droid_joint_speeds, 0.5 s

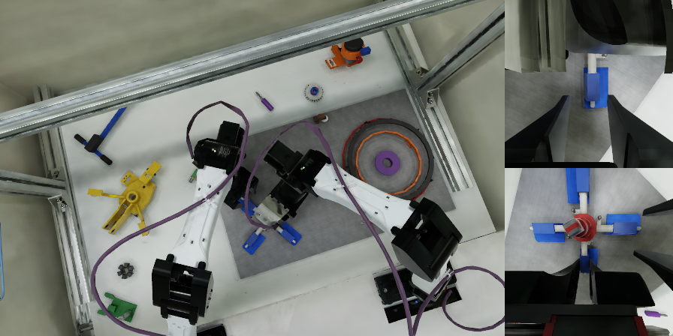R joints 35 121 88 -57 -31 -89, 292 -33 33, -28 42 -86, 83 56 0, 17. L joints -30 132 114 -78 8 -62, 330 61 71, -14 -7 -99, -55 84 2, 43. Camera 233 70 956, 18 -5 -98, -28 -96 0

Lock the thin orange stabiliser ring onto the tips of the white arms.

[0.00, 0.00, 0.00, 0.01, 0.00, 0.00, 0.50, 0.00, 0.01, 0.01, -0.01, 0.00, 0.01, 0.51]
